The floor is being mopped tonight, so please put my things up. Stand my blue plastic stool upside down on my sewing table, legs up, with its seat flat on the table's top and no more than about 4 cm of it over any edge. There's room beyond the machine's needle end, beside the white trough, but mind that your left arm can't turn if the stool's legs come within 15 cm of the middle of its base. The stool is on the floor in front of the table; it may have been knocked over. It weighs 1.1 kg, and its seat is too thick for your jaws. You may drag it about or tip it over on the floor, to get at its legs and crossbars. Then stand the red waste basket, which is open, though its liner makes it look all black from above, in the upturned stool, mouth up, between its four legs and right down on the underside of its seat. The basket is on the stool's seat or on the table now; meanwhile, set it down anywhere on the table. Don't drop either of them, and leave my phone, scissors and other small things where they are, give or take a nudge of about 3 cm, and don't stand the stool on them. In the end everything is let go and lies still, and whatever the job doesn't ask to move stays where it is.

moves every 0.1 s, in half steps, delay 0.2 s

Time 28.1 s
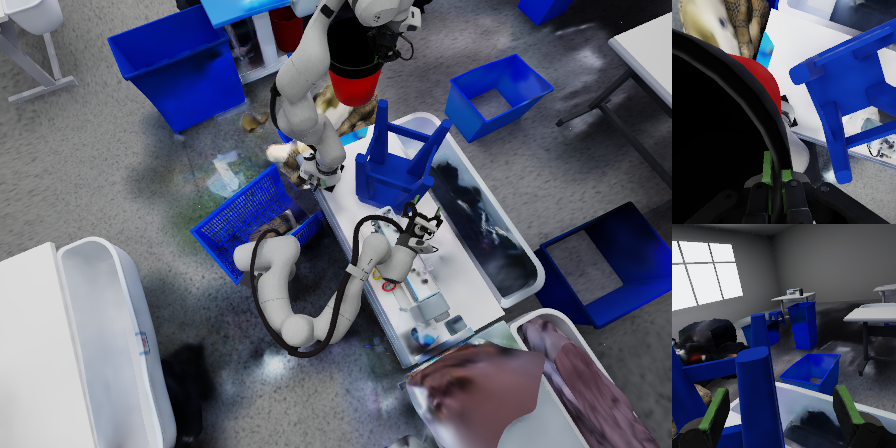C571 R592788370548495588587513453085e468805255 L542727473492599512572513432004e470736444

R497452374474516513500 L594492350498500509495
R503456385475516515500 L597506352498502509495
R507464411478514513500 L600528360498502509495
R509470433482510512500 L602546367498502509495
R507482464488506511500 L609574384497500507495
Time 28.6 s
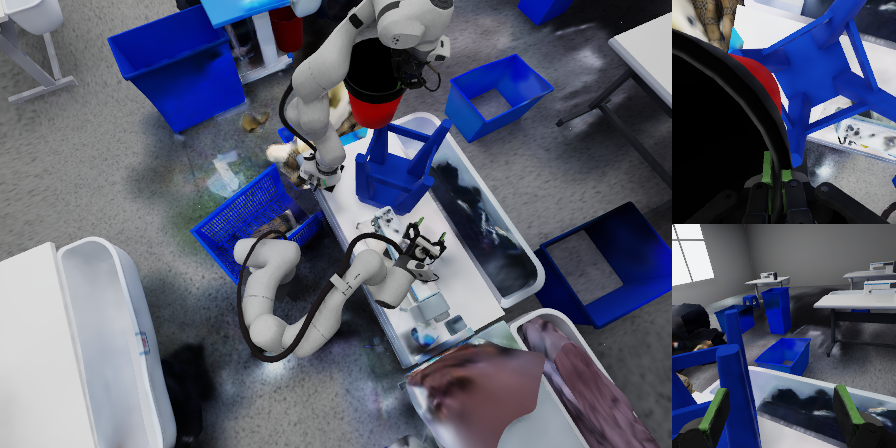C571 R591778344558508581581510442085e450790252 L560726444492599512568514428004e484734445

R505490485494502509500 L614596400
R502494498495500507500 L609626425499496504495
R498496500497498507500 L599650445501494506495
R498494498 L581672465501492506496
R498494498 L565684477503492505495
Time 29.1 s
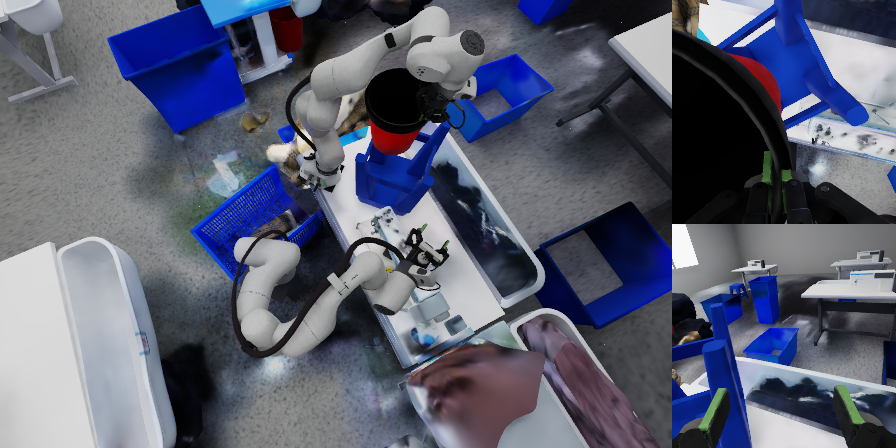C571 R592777340560513579579509439085e446783253 L582744423492599510565513425004e492733446

R499492496 L541674490503492505495
R499494496 L520660500505490503495
R497498496 L504638507505490503495
L494620511506490501495
L487606515506490499495
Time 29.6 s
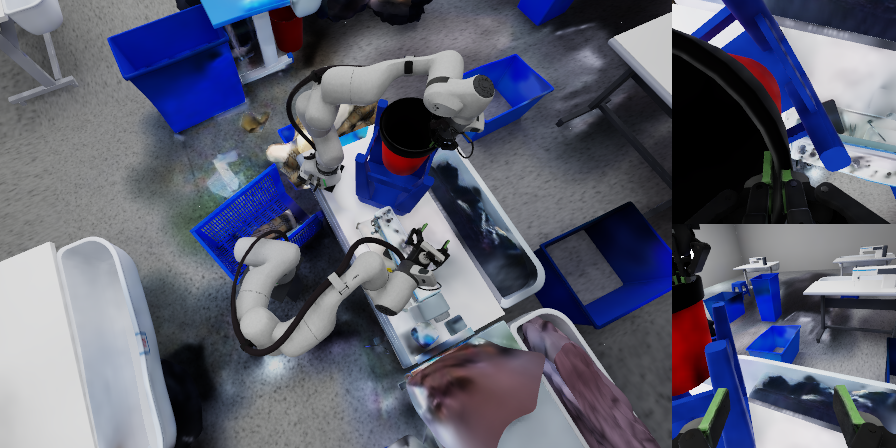C571 R592776340559515579579511440085e445782254 L593770418490599509564514424004e491734445

L485600517504490499495
L483584518504490499495
L482570520504490499495
L482548520504492501496
L484530520504492501496
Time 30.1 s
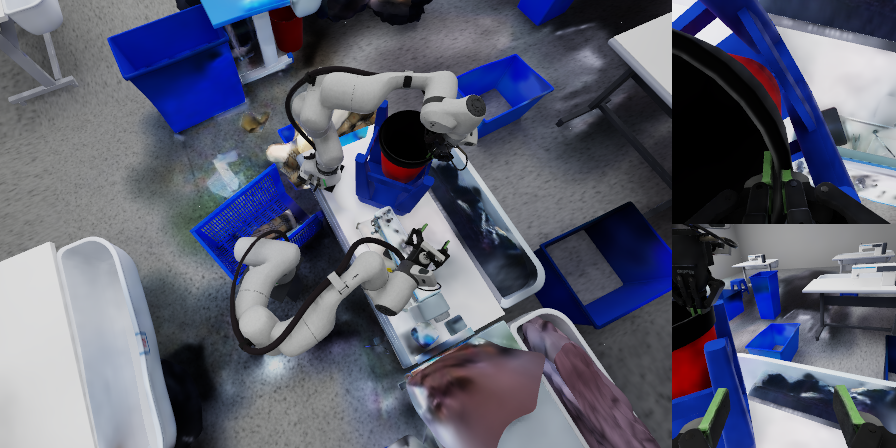C571 R592776339559515579579511439085e445781255 L593785417490599510565514425004e488734444

L486520519502492500495
L487516519502492500496
L487516517502492500495
L486516519502492502495
L489514516502492502495
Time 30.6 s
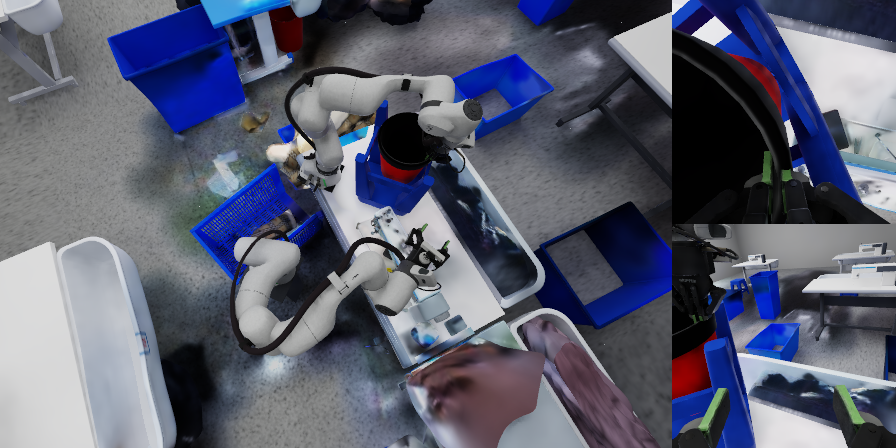C571 R592776339559515579579511439085e445781255 L593787418490599511565515425004e486734443

L492510512
L497504507
hold
hold
hold
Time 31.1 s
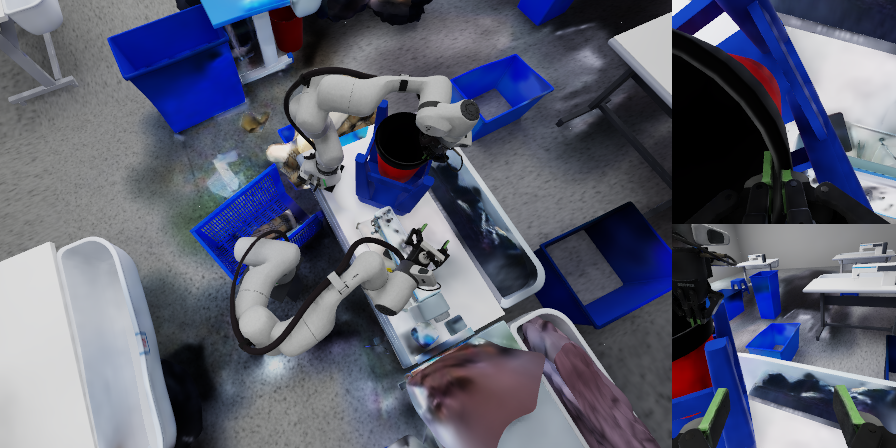C571 R592776340559515579579511439085e445781254 L591789420489599511568516428004e484734443

hold
hold
hold
hold
hold
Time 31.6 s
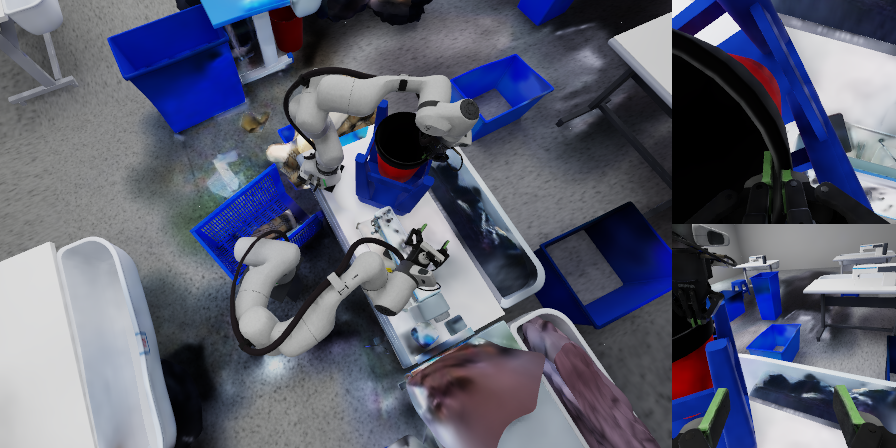C571 R592776340559515580579511440085e445781254 L591789420489599511568516428004e484734443

hold
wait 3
L502508500
L502516500
L500540500
L496564501
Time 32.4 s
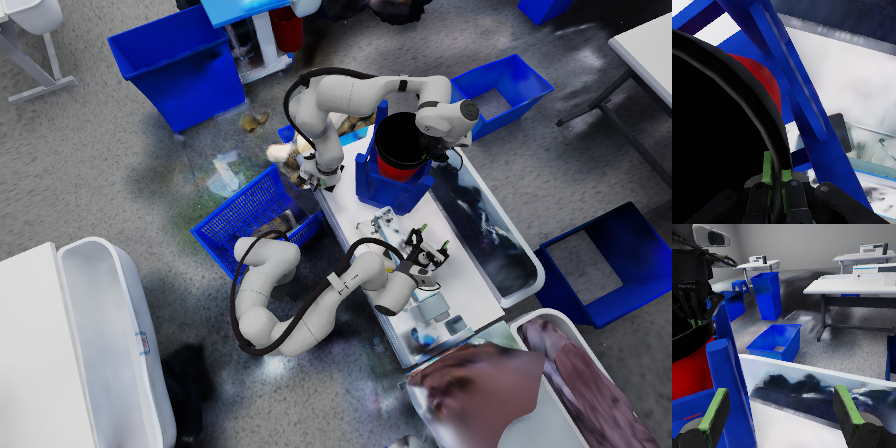C571 R592776340559515580579511440085e445781254 L591789420490599512568516428004e484734443

L494590501
L490606502
L488608502
L486606503
L484594503
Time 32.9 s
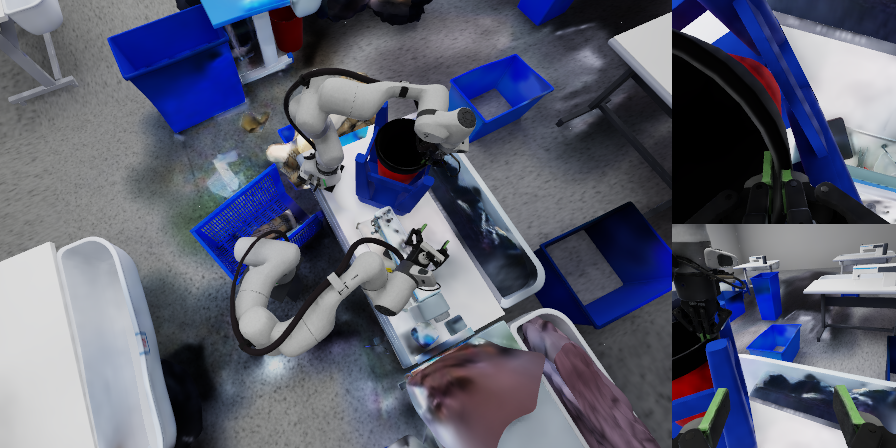C571 R592776340559515580579511440085e445781254 L592803419489599511567516428004e484734442

L484582501
L486568501
L487558498
L487544498
L489536496
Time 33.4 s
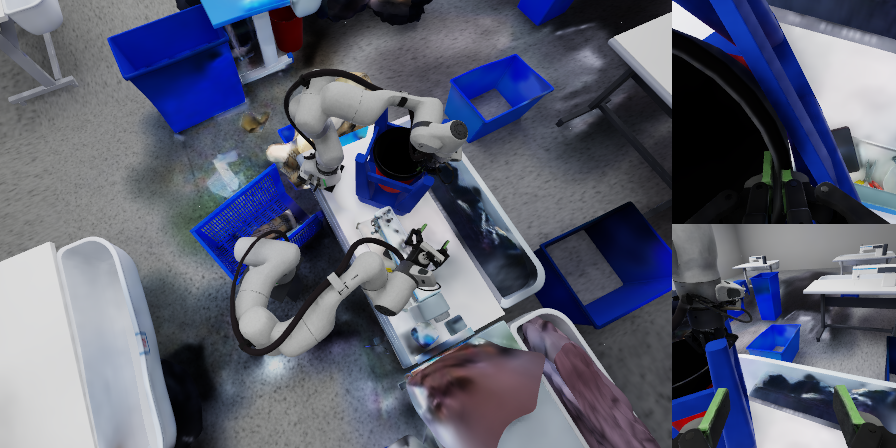C571 R592776339559515579579511440085e445781254 L592817420489599511568516428004e484734442

L489524496
L489516496
L491512496
L491510496
L491510496
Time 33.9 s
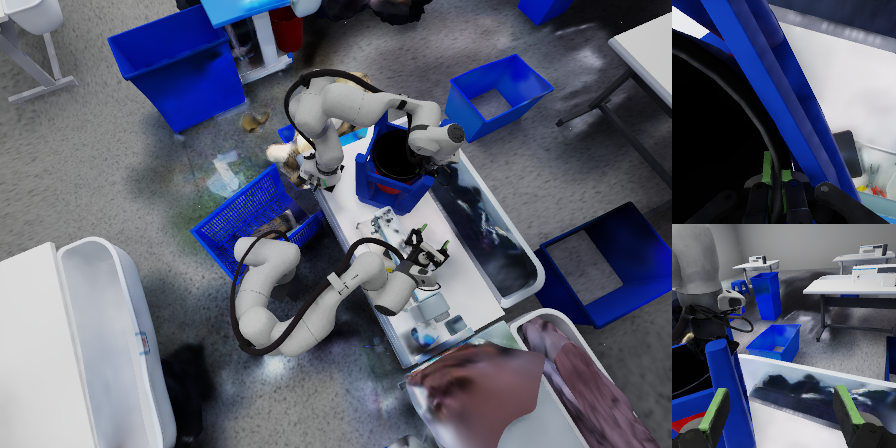C571 R592776339559515579579511439085e445781254 L592820420489599511568516428004e484734442

L491510496
L491508496
L494504499
L496500503
L499498504
L499498504
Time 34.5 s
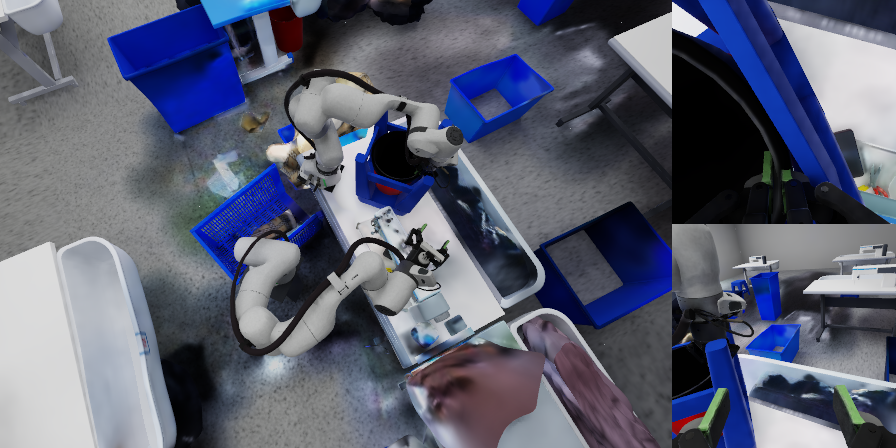C571 R592776340559515579579511440085e445781254 L591822419489599511567516428004e484734442

L499498504
hold
L498498502500498500514
L498498502500500500511
L498498500500500500511
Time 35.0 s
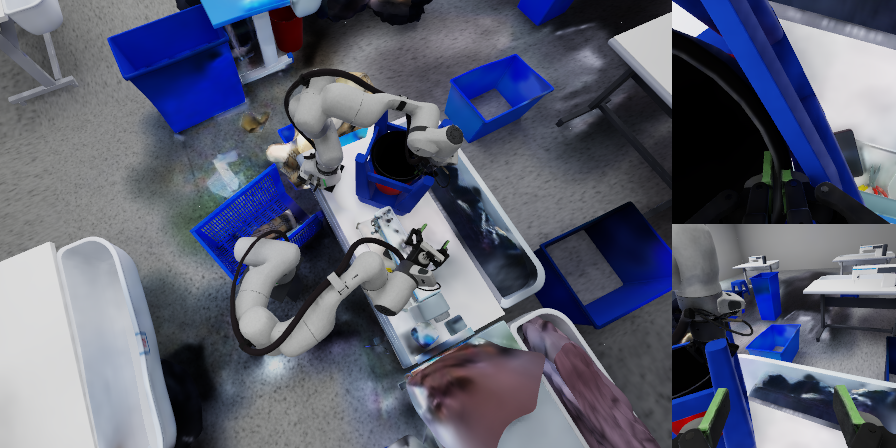C571 R592776340559515579579511439085e445781254 L591821420489599511568516428009e483734443

hold
L498502498
L498504500
L498498500
L498490500
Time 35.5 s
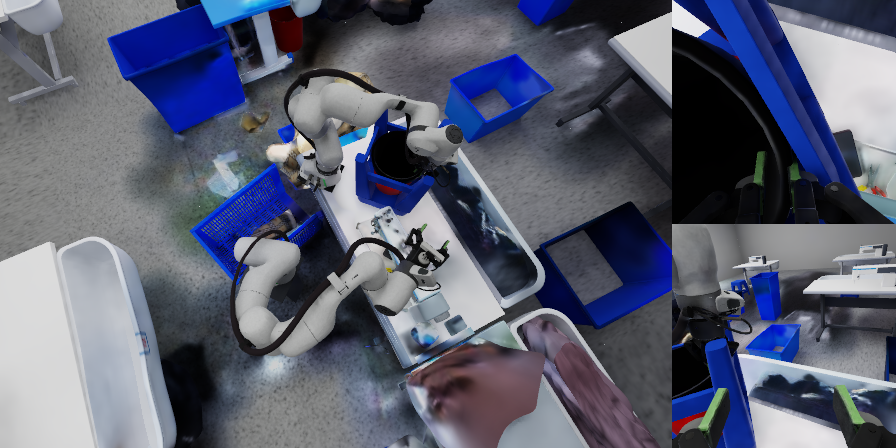C571 R592776340559515579579511439085e445782254 L591821420490599511568515428016e482734442

L500470498
L500450498
L500400498
L499360496
L501328496500500502540
L502316498500502502540
L504326499500502502540
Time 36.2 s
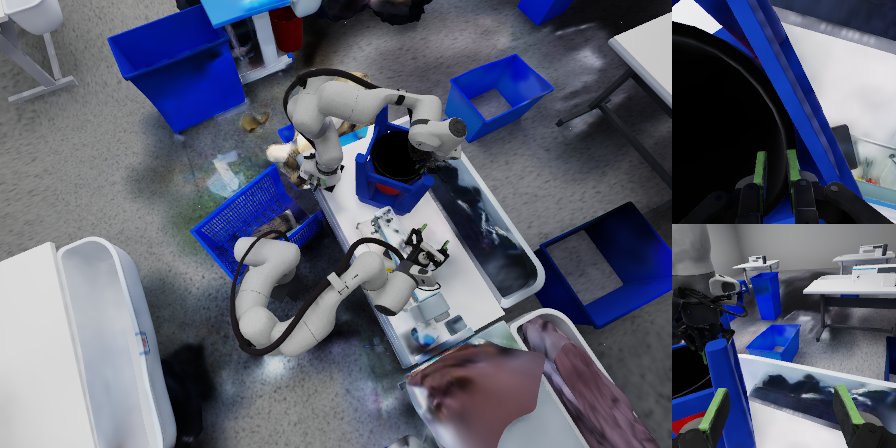C571 R592776340559515579579511439085e445782254 L590802419490599511569514429023e481734443

L507340505501502504532
L509376506503502505523
L514406507502502508515
L518446507502502508506
L520472508502500508500
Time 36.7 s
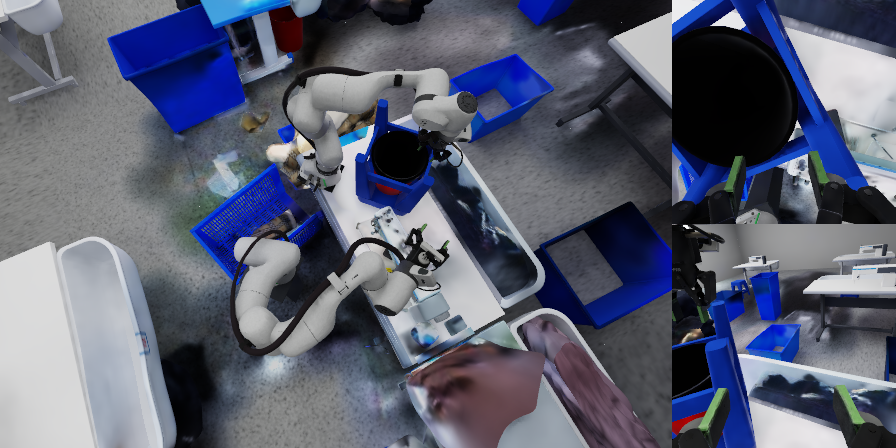C571 R592776340559515579579511439085e445782254 L588777418492599511569513428060e482734443

L518488509502500508500
L514494509503500505500
L512494510503498505500
L510494508
L509494506
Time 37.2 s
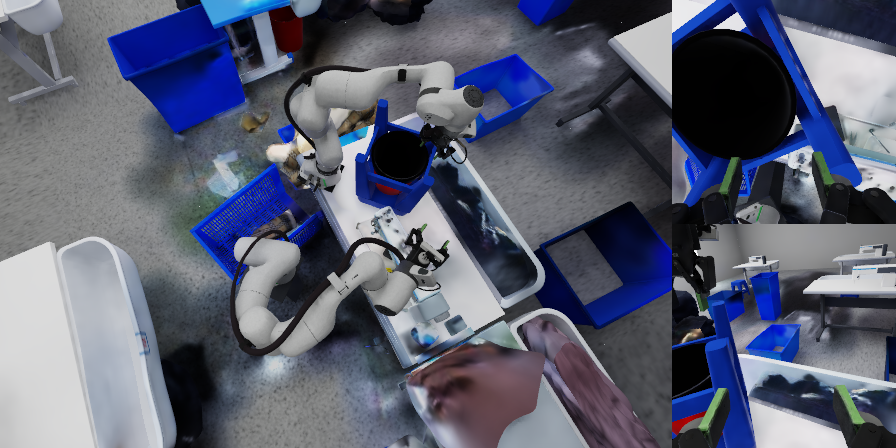C571 R592776340559515579579511439085e445782254 L590775419491599510568514428060e486734444

L507496503
L504498499
hold
hold
hold
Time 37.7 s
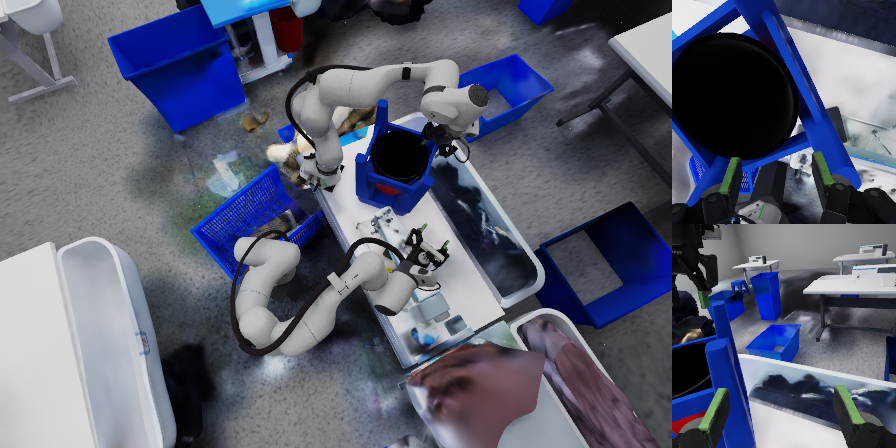C571 R592776340559515579579511439085e445782254 L591774419489599511568516429060e489734445

hold
hold
hold
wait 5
L498504502
L498504502
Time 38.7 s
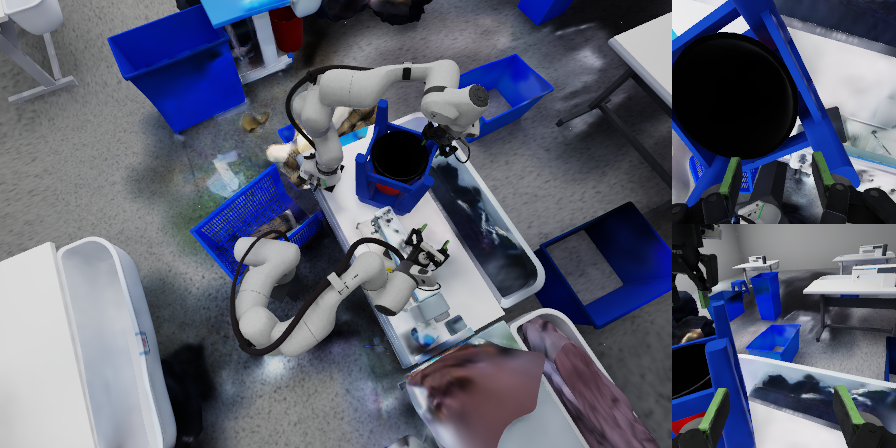C571 R592776340559515579579511439085e445782254 L591773419489599511568516429060e489734445

L498506502
L498504500
hold
hold
hold
hold
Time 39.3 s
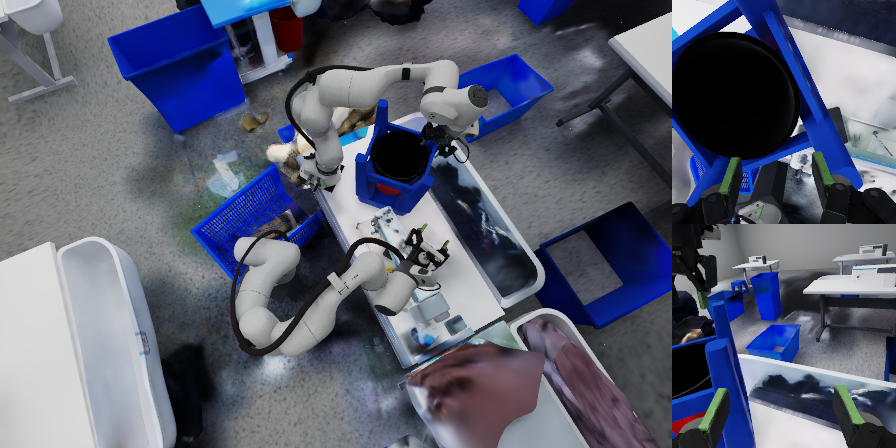C571 R592776340559515579579511439085e445782254 L591774420489599512568516429060e488734445

done
